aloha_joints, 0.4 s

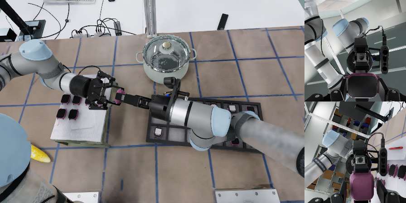R joints 103 -74 130 -223 -35 57, 418 92 325, 36 92 -14, 30 -26 -92, 49. L joints -77 -115 -93 -165 36 33, 423 106 323, -36 -92 14, 88 -29 37, 51. Camera 178 -25 813, 41 4 -91, -2 -100 -5
[-1.346, -2.013, -1.625, -2.879, 0.621, 0.575, 0.57, 1.806, -1.288, 2.272, -3.889, -0.616, 0.999, 0.56]

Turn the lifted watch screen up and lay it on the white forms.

[-1.319, -1.977, -1.637, -2.809, 0.621, 0.477, 0.22, 1.769, -1.368, 2.317, -3.766, -0.591, 0.921, 0.56]
